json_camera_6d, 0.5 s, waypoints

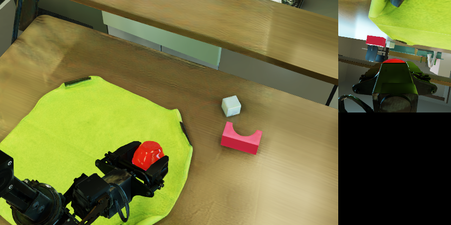R -30 65 650, 60 -40 70, -80 -36 48, 45. Camera 640, 0 -58 -81
{"arm": {"position": [-0.030, 0.065, 0.650], "rotation": [-0.059, 0.846, 0.531, -0.800, -0.358, 0.482], "gripper": 0.045}}

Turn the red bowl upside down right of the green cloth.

{"arm": {"position": [0.044, 0.100, 0.637], "rotation": [-0.268, 0.738, 0.620, -0.575, -0.638, 0.512], "gripper": 0.041}}
